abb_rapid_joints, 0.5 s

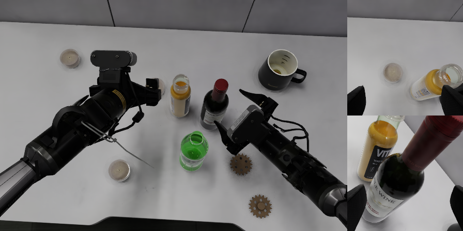R joints 20 92 -38 -42 -25 -1, 371 -116 172, 70 55 -45, 71 -56 42, 85. L joints -35 92 -70 24 31 -48, 395 100 232, 66 -21 -72, -10 -98 19, 77. Camera 96 -1 865, 34 2 -94, 7 -100 0
T_ROB_R: MoveAbsJ [19.6,92.0,-38.5,-41.7,-24.5,-0.6], vmax, fine, tool0;
T_ROB_R: g_MoveTo 85.2;
T_ROB_L: MoveAbsJ [-35.0,91.6,-70.1,23.9,31.5,-48.3], vmax, fine, tool0;
T_ROB_L: g_MoveTo 77.4;

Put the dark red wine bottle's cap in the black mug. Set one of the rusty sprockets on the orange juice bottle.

T_ROB_R: MoveAbsJ [27.6,84.3,-57.6,7.5,15.2,-24.8], vmax, fine, tool0;
T_ROB_R: g_MoveTo 86.0;
T_ROB_L: MoveAbsJ [-18.2,89.0,-43.8,11.2,-0.4,-29.1], vmax, fine, tool0;
T_ROB_L: g_MoveTo 77.6;
